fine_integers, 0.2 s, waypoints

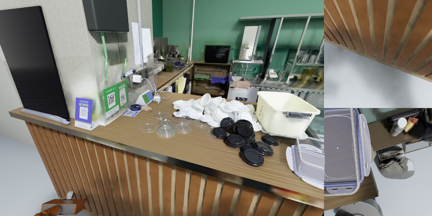R 481 -653 199, 24 -19 -95, -61 -79 0, 84. L 651 475 -330, 74 2 -67, 1 -100 -2, 84. Base. Head 0 25. Camera 109 0 468, 91 1 -42, 1 -100 -1
48100,-65283,19894,28496,-9652,4417,8382,65053,47482,-33005,-28577,24,-12593,8370,0,0,0,1,4308

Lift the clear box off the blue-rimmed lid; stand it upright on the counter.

48094,-65294,19891,28497,-9639,4426,8380,65038,47508,-33013,-28571,27,-12580,8357,1002,21,151,0,4305
